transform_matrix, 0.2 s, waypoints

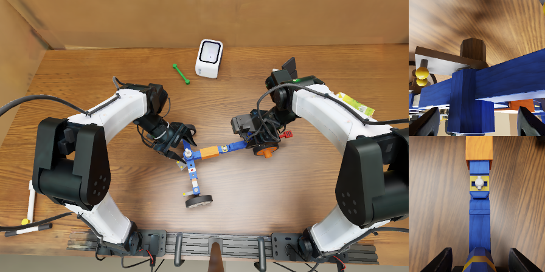R 297 -88 105, -14 50 -86, 97 25 -1, 46. L 257 95 95, -33 -57 -75, 87 -49 -1, 59. Camera 42 6 748, 38 5 -92, 2 -100 -5
right matrix: -0.210 0.967 -0.140 0.297 0.830 0.253 0.496 -0.088 0.516 -0.012 -0.857 0.105; gripper: 0.046
left matrix: 0.366 0.871 -0.329 0.257 0.655 -0.492 -0.573 0.095 -0.661 -0.006 -0.750 0.095; gripper: 0.059

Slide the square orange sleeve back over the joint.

right matrix: -0.215 0.968 -0.132 0.300 0.842 0.252 0.477 -0.091 0.495 -0.008 -0.869 0.105; gripper: 0.047
left matrix: 0.363 0.871 -0.330 0.257 0.656 -0.490 -0.574 0.095 -0.662 -0.008 -0.750 0.095
